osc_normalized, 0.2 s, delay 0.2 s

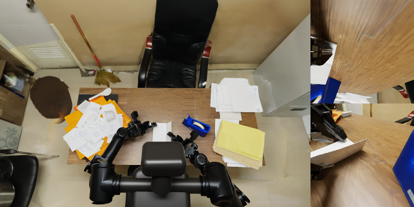R 290 -85 66, 54 52 -66, -48 -46 -75, 45. L 380 25 24, 33 -68 -65, 29 -59 76, 1. Camera 40 23 1342, 36 0 -93, 1 -100 0

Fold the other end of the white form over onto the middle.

[0.014, 0.125, -0.099, -0.043, 0.042, 0.000, 0.33, -0.005, 0.000, 0.000, 0.007, -0.001, 0.004, 0.95]
